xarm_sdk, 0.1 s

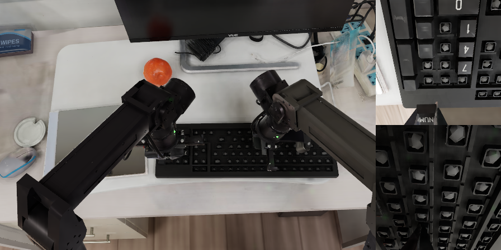R 317 -91 25, 0 24 -97, -100 2 0, 0. L 277 116 68, -7 1 -100, 0 -100 -1, 15. Camera 5 7 867, 40 7 -91, 0 -100 -8
right.set_servo_cartesian([316.8, -90.8, 24.7, 179.8, 14.0, -91.2])
right.set_gripper_position(0)
left.set_servo_cartesian([277.1, 116.4, 67.7, -179.6, 4.1, 0.1])
left.set_gripper_position(150)

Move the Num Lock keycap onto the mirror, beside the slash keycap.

right.set_servo_cartesian([315.3, -87.1, 16.6, 179.0, 14.4, -90.8])
left.set_servo_cartesian([275.9, 155.5, 64.6, -179.1, 3.2, 0.7])
left.set_gripper_position(0)
